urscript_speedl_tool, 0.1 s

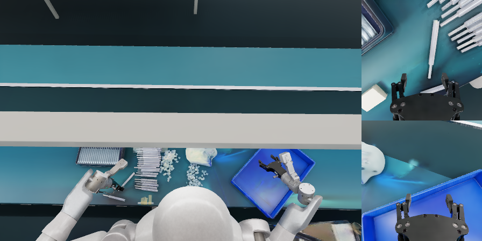R 466 1079 284, -31 58 76, 93 1 37, 69. L -360 1186 174, 7 99 11, 82 0 -57, 69. Camera 1244, 0 90 43, 100 0 0

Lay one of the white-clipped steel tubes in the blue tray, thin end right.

speedl(in_tool([0.000, 0.000, 0.000, 0.00, 0.00, 0.00]), a=5) # right
rq_move(0) # right
speedl(in_tool([-0.053, 0.047, 0.032, -0.04, -0.34, 0.17]), a=5) # left
rq_move(0) # left
